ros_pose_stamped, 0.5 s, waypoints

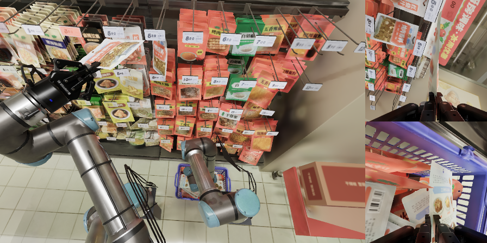R 293 -194 278, 0 -61 -79, 17 -78 60, 7. L 253 295 1596, 80 -60 0, 22 30 93, 4. Camera -129 43 1941, 53 1 -85, 5 -100 2
right_pose: {position: {x: 0.2926, y: -0.1943, z: 0.2783}, orientation: {x: 0.944, y: 0.079, z: -0.025, w: 0.320}}
right_gripper: {position: 0.0072}
left_pose: {position: {x: 0.2532, y: 0.2945, z: 1.5959}, orientation: {x: 0.560, y: 0.429, z: 0.190, w: 0.683}}
left_gripper: {position: 0.0039}

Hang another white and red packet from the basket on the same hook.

right_pose: {position: {x: 0.2937, y: -0.1584, z: 0.3997}, orientation: {x: 0.931, y: 0.086, z: -0.020, w: 0.354}}
right_gripper: {position: 0.0003}
left_pose: {position: {x: 0.2532, y: 0.2945, z: 1.5959}, orientation: {x: 0.560, y: 0.430, z: 0.190, w: 0.683}}
left_gripper: {position: 0.0001}
